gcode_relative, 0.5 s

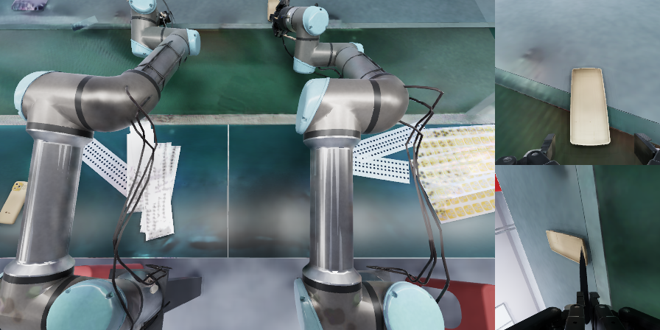R 1013 -94 79, 77 36 -53, -62 20 -76, 9. L 1011 404 38, 59 25 -77, 40 -92 0, 87. Camera 76 0 769, 39 1 -92, 1 -100 -1

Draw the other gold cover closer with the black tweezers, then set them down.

T1 G91 G1 X-27.7 Y-4.6 Z0.7 A0.0 B0.0 C0.0 S0.0
T2 G91 G1 X0.0 Y0.0 Z0.0 A0.0 B0.0 C0.0 S87.5
